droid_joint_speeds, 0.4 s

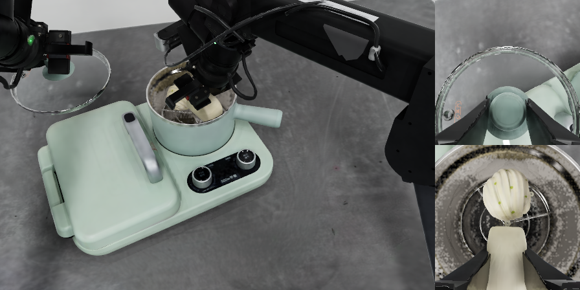R joints 34 122 117 -61 -2 1, 425 -24 137, 29 19 -94, 55 -84 0, 25. L joints -14 100 97 -46 1 0, 461 195 225, 61 -14 -78, -23 -97 0, 30. Camera -41 33 620, 60 -11 -79, -18 -98 0

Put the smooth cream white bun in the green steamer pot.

[0.00, 0.02, -0.08, 0.08, 0.00, 0.00, 1.00, 0.00, 0.00, 0.00, 0.00, 0.00, 0.00, 1.00]
